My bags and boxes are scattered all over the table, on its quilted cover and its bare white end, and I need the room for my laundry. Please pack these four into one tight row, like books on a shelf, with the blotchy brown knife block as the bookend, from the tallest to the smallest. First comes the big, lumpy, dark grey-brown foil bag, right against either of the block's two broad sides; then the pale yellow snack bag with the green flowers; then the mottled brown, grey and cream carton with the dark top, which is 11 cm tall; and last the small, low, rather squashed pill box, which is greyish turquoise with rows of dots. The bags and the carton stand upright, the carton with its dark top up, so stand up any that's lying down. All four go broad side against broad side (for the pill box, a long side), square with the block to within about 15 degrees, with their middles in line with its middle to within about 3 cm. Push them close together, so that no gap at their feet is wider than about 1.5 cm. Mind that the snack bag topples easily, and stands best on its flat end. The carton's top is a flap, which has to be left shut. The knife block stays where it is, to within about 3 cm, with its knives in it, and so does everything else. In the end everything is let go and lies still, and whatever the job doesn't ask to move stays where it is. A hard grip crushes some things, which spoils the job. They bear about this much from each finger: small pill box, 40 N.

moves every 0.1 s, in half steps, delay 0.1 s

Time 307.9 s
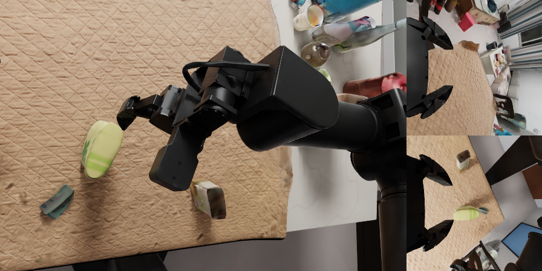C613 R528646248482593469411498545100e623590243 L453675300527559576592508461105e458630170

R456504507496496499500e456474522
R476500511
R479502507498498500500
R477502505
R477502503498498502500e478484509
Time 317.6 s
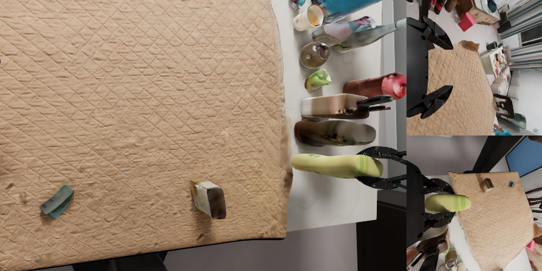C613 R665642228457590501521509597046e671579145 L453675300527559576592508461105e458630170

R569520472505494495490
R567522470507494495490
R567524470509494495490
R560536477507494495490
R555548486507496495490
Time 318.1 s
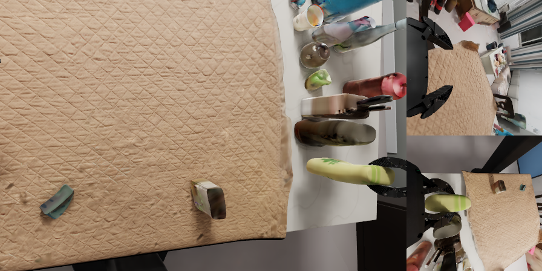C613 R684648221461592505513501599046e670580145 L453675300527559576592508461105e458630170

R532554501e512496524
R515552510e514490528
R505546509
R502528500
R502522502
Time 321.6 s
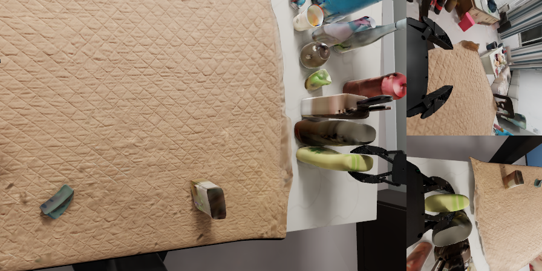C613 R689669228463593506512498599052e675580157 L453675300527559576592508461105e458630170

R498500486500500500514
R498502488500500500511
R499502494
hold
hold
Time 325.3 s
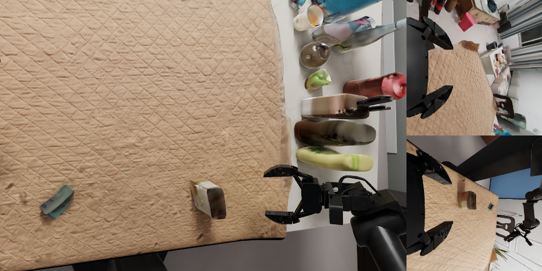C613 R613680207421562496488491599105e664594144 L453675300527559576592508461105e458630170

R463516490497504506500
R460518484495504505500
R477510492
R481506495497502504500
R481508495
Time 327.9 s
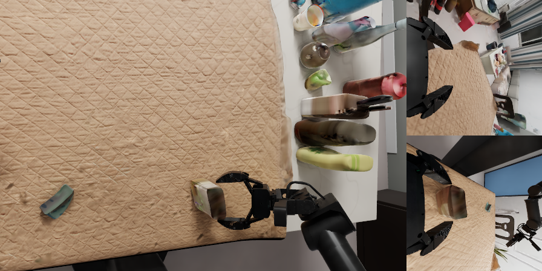C613 R584696202417556496493495600105e652609142 L453675300527559576592508461105e458630170

R474516498
R486510500500498500460
R494504501500498500460
R500502500500500500460
R501502496500500500460
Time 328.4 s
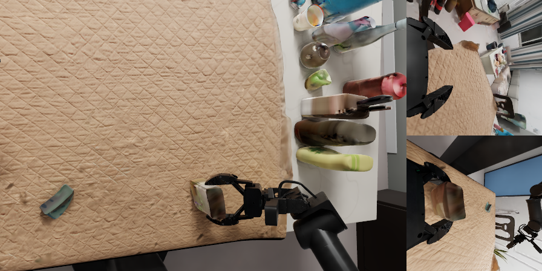C613 R581698203417555496492495600085e650611142 L453675300527559576592508461105e458630170

R501504496500500500460
R501504496498500500460
R501504496498500500460
R501460496
R501418496
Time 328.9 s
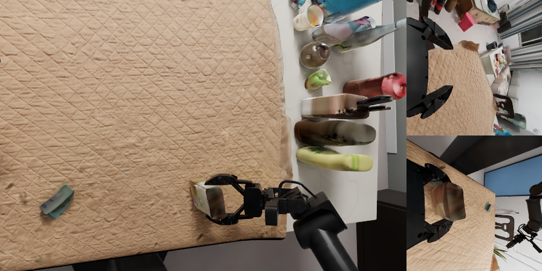C613 R581696202417556496493496600085e650610142 L453675300527559576592508461105e458630170

R500434500
R500476498
R500496498
R500496500
R498496500
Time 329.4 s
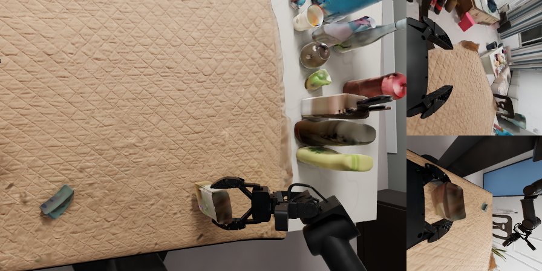C613 R581688202417555496492495600085e653605138 L453675300527559576592508461105e458630170

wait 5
R519494505500508500490
R537490510500518500490
R557490513498528500490
R565488512498532500490
R571488511498534498490
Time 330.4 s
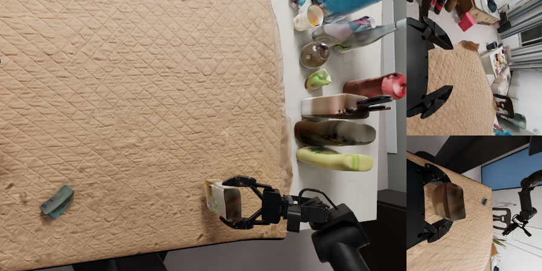C613 R591685205417555510510496599085e652600133 L453675300527559576592508461105e458630170

R571488509498534498490
R572488507500534500490
R572488505502536500490
R573490501502536498490
R573488499502534498490
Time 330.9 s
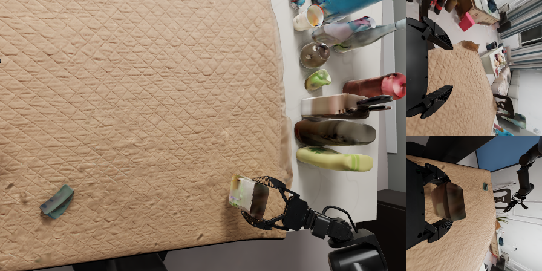C613 R608681208424554536539494592085e648593123 L453675300527559576592508461105e458630170

R573486497502534500490
R574486495504534501490
R574488491506534501490
R574488491506536501490
R575488489506536499490
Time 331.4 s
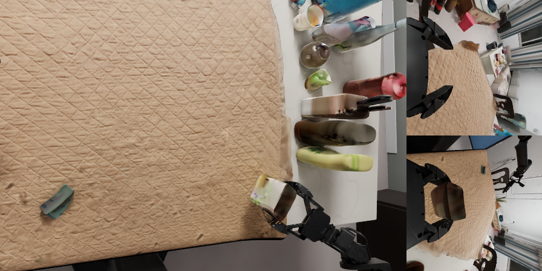C613 R624677208436551557562491578085e642589117 L453675300527559576592508461105e458630170

R573486487506534499490
R573488487506534501490
R573490489506534503490
R573492489506534503490
R573492489504536503490e487492490
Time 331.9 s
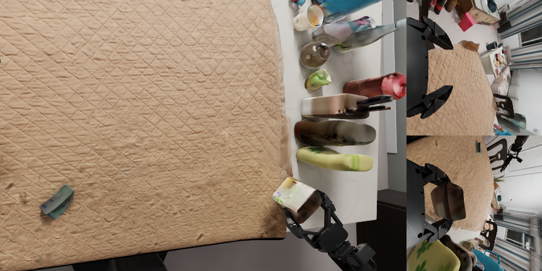C613 R644673205458546578585489552085e634588112 L453675300527559576592508461105e458630170

R574494491504536503490e493488491
R569498488501536504490
R570502492499538504490
R571504497497538504490
R570506505495538503490e507486497
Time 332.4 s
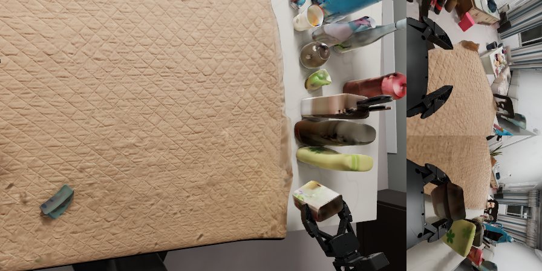C613 R662672204482544588597491524085e631586110 L453675300527559576592508461105e458630170

R570510507495538505490e514482500
R559520509491534505490
R559524513489536504490
R556524517489534504490
R556528519490532502490
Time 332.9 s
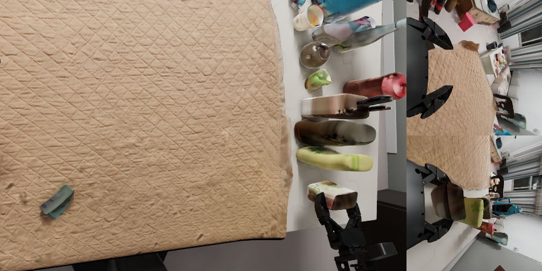C613 R681677206514551585599495486085e633585110 L453675300527559576592508461105e458630170

R543540525492526501490e524520518
R530548531494518501490e525532524
R512558526496508501490
R505550521
R501542518
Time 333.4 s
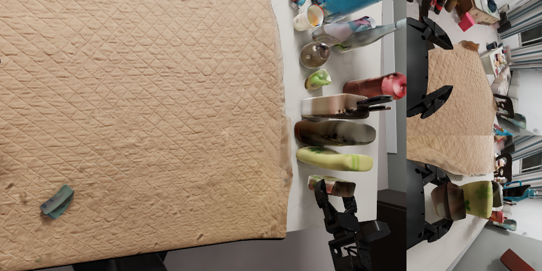C613 R688689211526555579596495473085e636591114 L453675300527559576592508461105e458630170

R500524512
R500520512
R500522510
R500522510
R501518508
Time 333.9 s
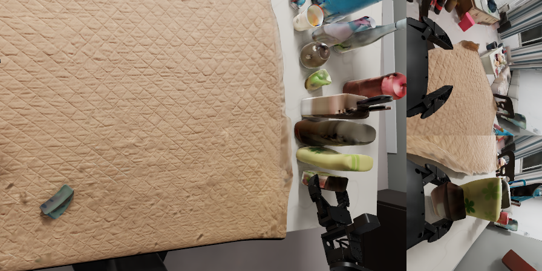C613 R689694214526555579596495472085e636597117 L453675300527559576592508461105e458630170

R499516508
R499514508
R499514508
R499514508
R499510508
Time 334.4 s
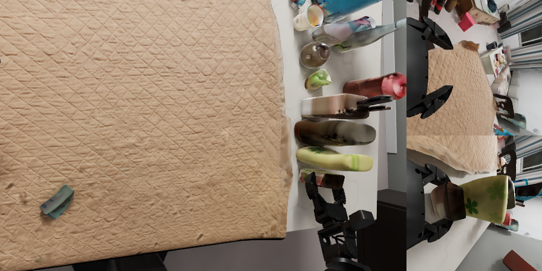C613 R689698215526555579596495472085e636600119 L453675300527559576592508461105e458630170

R499504504
hold
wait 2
R499508504
R501514506
R501510506
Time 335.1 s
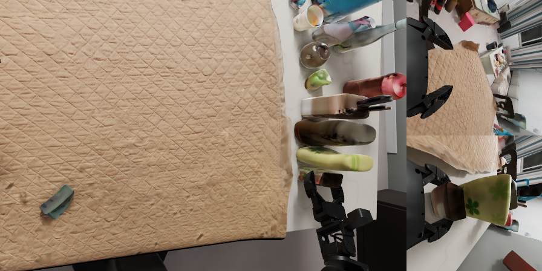C613 R689699216526555579596495472084e636601120 L453675300527559576592508461105e458630170

R501506508
R500506510
R500506514
R498508510
R497512504
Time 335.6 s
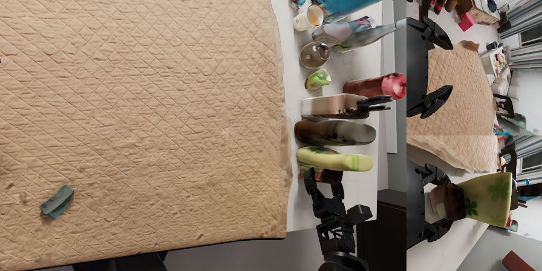C613 R690700219526554580596494473084e637603122 L453675300527559576592508461105e458630170

R496510499500498502522
R495510495498498502522
R495510495498500502519
R498504498498500502510
R498504498
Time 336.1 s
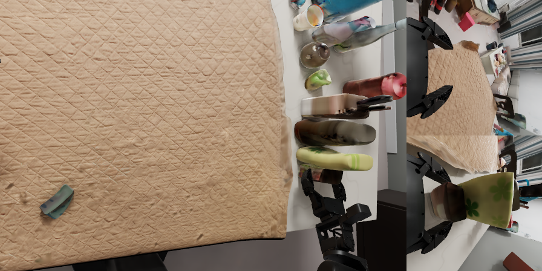C613 R689701219525555580596495473106e637604122 L453675300527559576592508461105e458630170

hold
hold
hold
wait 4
R495486479500502498500
R490472458
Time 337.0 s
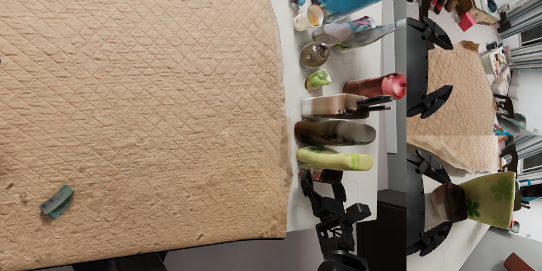C613 R689700218525555580596495473106e636601120 L453675300527559576592508461105e458630170

R482456431
R476442417
R456452445493504507500
R441466479486508514500
R436468506486504514500e519428481
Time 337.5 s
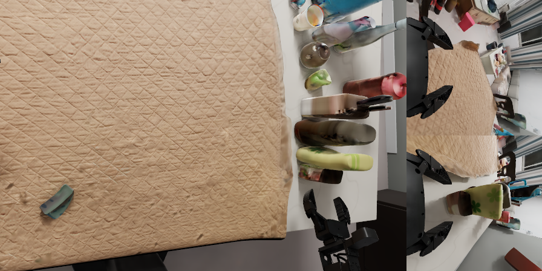C613 R680690204526560575595498469106e633588111 L453675300527559576592508461105e458630170

R435476512485502516500e528438492
R428486519483502518500
R428486523485504518500
R429484528487502520500
R429486526485502520500
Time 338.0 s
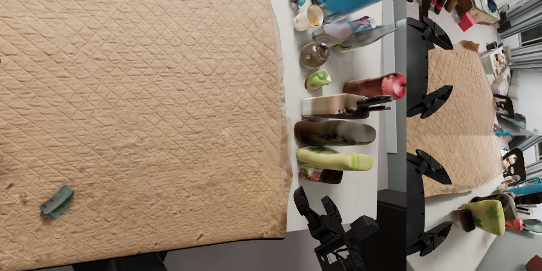C613 R665687207519573566593507464106e637577110 L453675300527559576592508461105e458630170

R431486526485500518500
R429488528487498518500
R431490526487498516500
R431490526489500517500
R429490528491498517500
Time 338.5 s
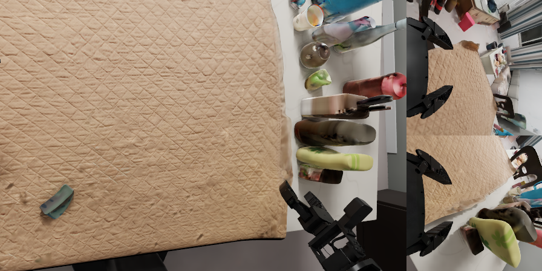C613 R647685212507584554590518461106e644575113 L453675300527559576592508461105e458630170

R431494528491494517500
R431496528491494517500
R429498526491494517500e520538527
R427498525491494519500
R429498526491494517500
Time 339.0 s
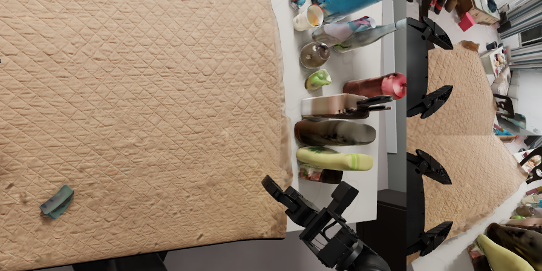C613 R629685216491589545588528461106e650581119 L453675300527559576592508461105e458630170

R431498526492492515500
R427500525492492515500
R431502526494492515500
R430504524494490513500
R430506522494490513500
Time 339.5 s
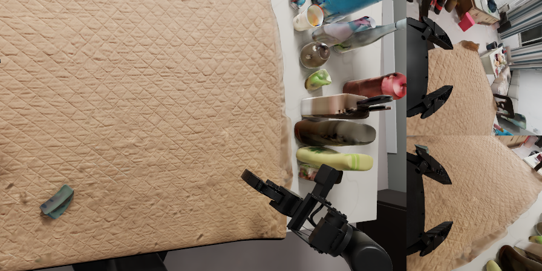C613 R609686221475590535585538464106e655592130 L453675300527559576592508461105e458630170

R428504523496490514500
R430506522496488512500
R428508521496486512500
R430508524497488510500
R430508524497488510500
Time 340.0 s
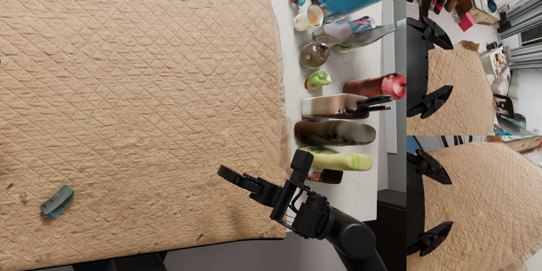C613 R592687225463589528584545470106e657602141 L453675300527559576592508461105e458630170

R426508523498486510500
R430508524498486510500
R428508521498486510500
R428510521501486508500
R426510519501486506500
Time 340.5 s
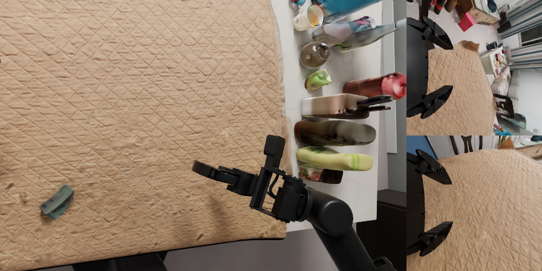C613 R574690228453586520584551479106e653614152 L453675300527559576592508461105e458630170

R429510517503484505500
R427510517505482505500
R429512515505482507500
R427510515507484505500
R427512513510484503500
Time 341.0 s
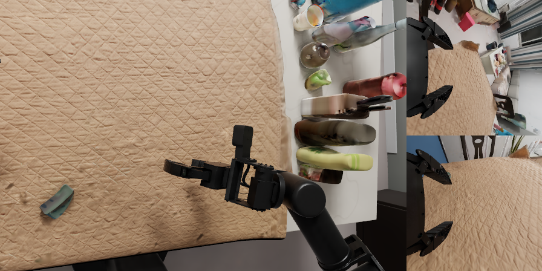C613 R556693231447583515583555493106e644624163 L453675300527559576592508461105e458630170

R424510509507482505500
R428512507510482502500
R428510507514482500500
R423510498516482500500
R425510499516482500500
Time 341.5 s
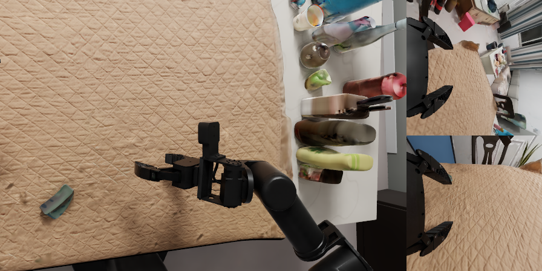C613 R537697232444581515582555513106e633631170 L453675300527559576592508461105e458630170

R424508492518482501500
R426510493520484499500
R425508485523484497500
R424506482525484496500
R425504476525484496500
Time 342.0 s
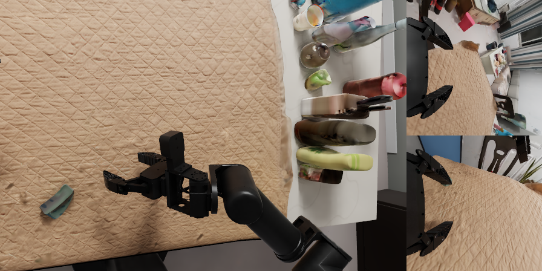C613 R519700230443579523581547535106e624634172 L453675300527559576592508461105e458630170

R426502470527484496500
R430502465531486495500
R431500459533486495500e478504499
R433498451533486495500e476504498
R439498452533486493500
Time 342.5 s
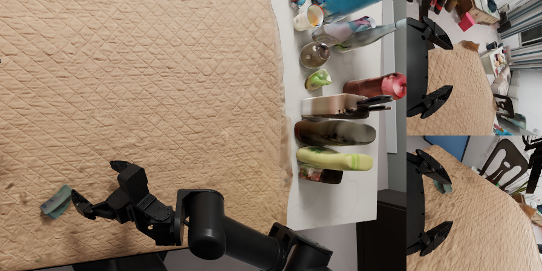C613 R503700223444574539578529556106e616636171 L453675300527559576592508461105e458630170

R460498468519490497500
R468498471517492496500
R471498479523494493500
R462496468521492495500
R477498478512494498500
